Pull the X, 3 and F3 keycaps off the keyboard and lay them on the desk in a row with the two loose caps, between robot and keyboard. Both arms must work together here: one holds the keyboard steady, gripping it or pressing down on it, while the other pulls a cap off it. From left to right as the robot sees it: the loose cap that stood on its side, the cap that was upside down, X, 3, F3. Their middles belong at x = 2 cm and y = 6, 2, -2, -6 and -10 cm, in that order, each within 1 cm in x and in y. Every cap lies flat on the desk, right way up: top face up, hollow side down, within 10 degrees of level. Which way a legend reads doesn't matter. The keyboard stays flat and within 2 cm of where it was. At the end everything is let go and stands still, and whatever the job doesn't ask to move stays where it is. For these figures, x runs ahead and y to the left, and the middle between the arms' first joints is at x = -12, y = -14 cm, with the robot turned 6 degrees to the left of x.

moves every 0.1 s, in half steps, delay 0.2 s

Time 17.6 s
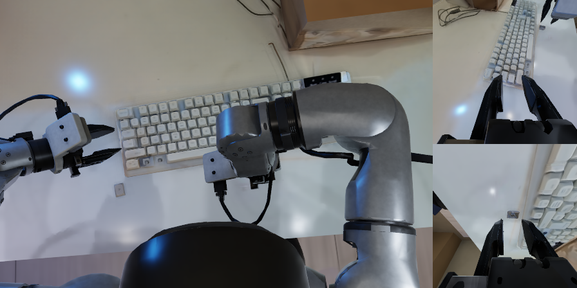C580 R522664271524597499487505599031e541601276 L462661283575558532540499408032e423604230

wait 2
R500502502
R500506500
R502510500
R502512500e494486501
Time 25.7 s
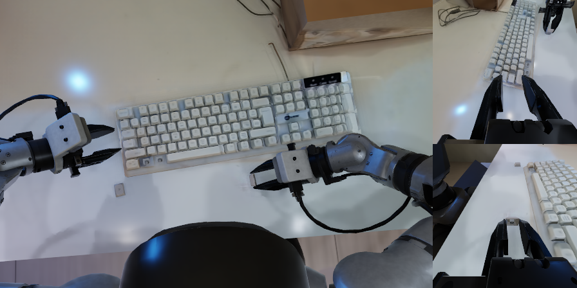C580 R519669266416549478475501597021e577613253 L462661283575558532540499408032e423604230

hold
R502500500500502500518
R502500500500502500518
R500500500500500500511
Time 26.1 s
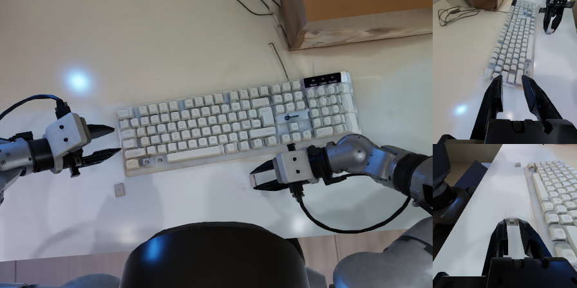C580 R519669266416549478475501597021e577613253 L462661283575558532540499408032e423604230

hold
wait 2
R500500502501500492500
R500500502504500484500
R500500496506500470500
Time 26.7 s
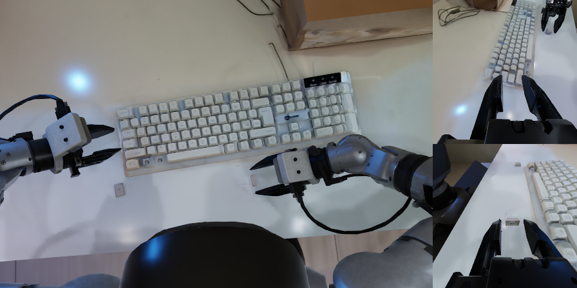C580 R520669266416550478475501597038e577612253 L462661283575558532540499408032e423604230

R503504492507500459500
R503504490509500445500
R504506486510500437500
R508508485509500429500
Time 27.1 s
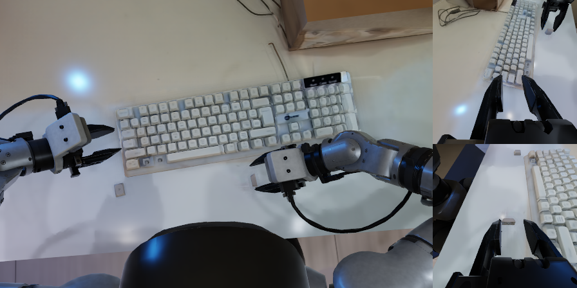C580 R519668267427565482475500597038e577606255 L462661283575558532540499408032e423604230

R514510484509502427500
R514510484509504427500e434512565
R522510488511504425500e411530568
R521506494512504433500
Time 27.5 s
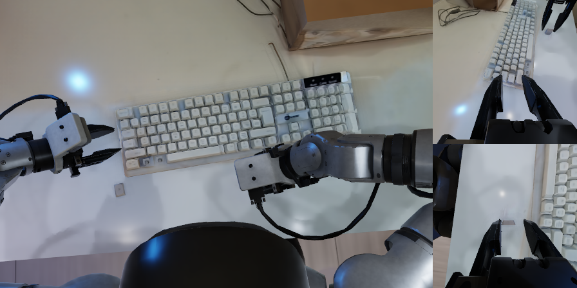C580 R518668266458590488474501597038e571601263 L462661283575558532540499408032e423604230

R522500501511504439500
R522500505510506453500
R518498504506504464500
R516496504502504480500e468484512
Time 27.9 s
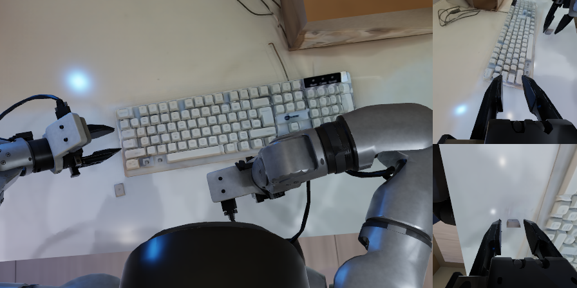C580 R517669265493600495475503597038e555606273 L462661283575558532540499408032e423604230

R506496501499502492500e483478508
R504500498
R503502494
hold
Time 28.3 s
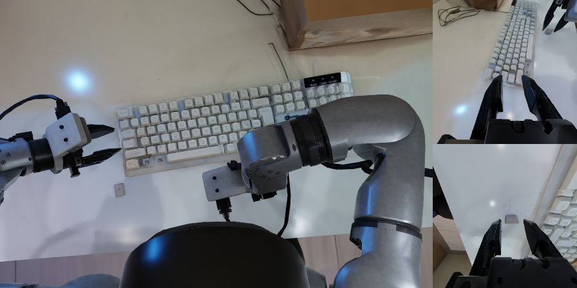C580 R519668266504600498477503597038e549606275 L462661283575558532540499408032e423604230

hold
hold
hold
R500502500
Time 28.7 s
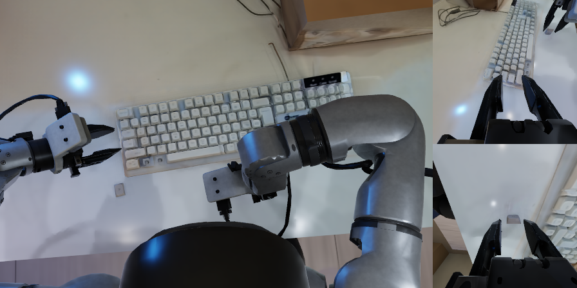C580 R519669265505600497477504597038e548606275 L462661283575558532540499408032e423604230

R498504502500498498500
R498504502500498498476
R498502502502498498476e492490503
R498500502502500500487e494488503
R498502500500500500493
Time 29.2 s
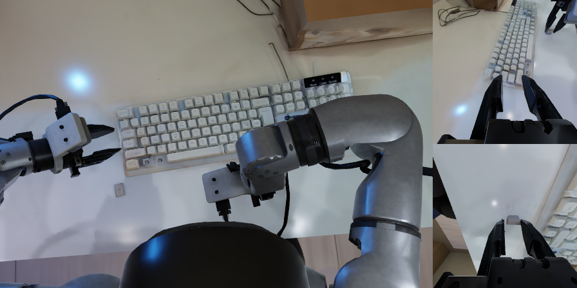C580 R519669265506600497477505597024e548606275 L462661283575558532540499408032e423604230

R498502496498500500493
R500500500500500500493
R500494500
R500486500
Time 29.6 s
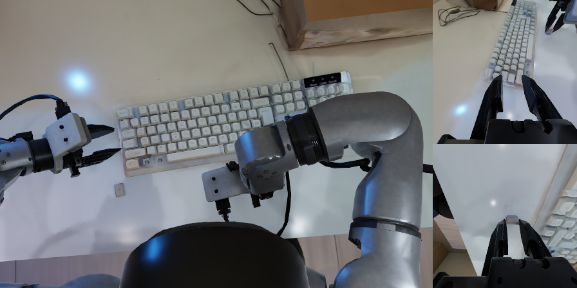C580 R519669265506600497477504597021e547604275 L462661283575558532540499408032e423604230

R500476498
R500468500e496454503
R500472500e494452503
R501486494
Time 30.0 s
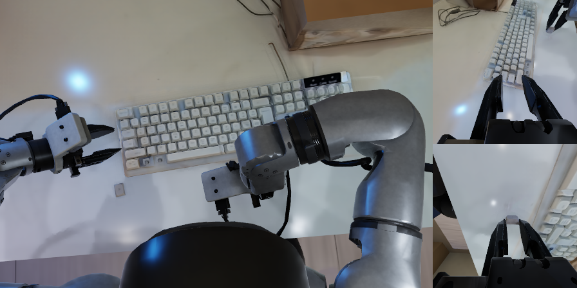C580 R518667266506600498477503597021e547602275 L462661283575558532540499408032e423604230

R503498488
R503498494
hold
hold
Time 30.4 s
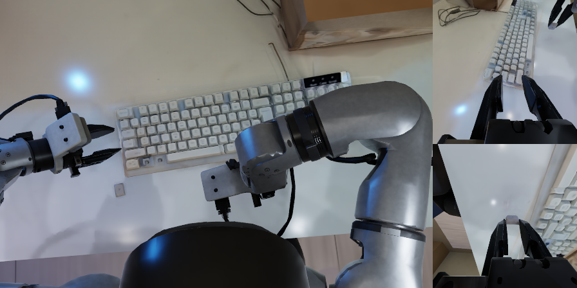C580 R518664265506600498477504597021e546597276 L462661283575558532540499408032e423604230

hold
hold
hold
hold
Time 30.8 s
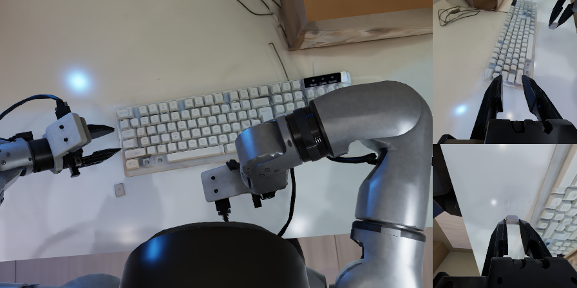C580 R518664265506600497477504597021e546597276 L462661283575558532540499408032e423604230

R496496502499502508490
R492494501498504516490
R464486500496506532504
R436480496495508542500
R394472495493510556490
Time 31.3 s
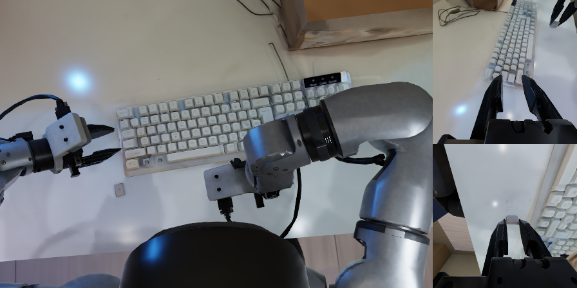C580 R518663265501600495480505598021e549597275 L462661283575558532540499408032e423604230

R366466492492512564490
R348474494495516572504
R343482497497518576500
R355496503499520574490
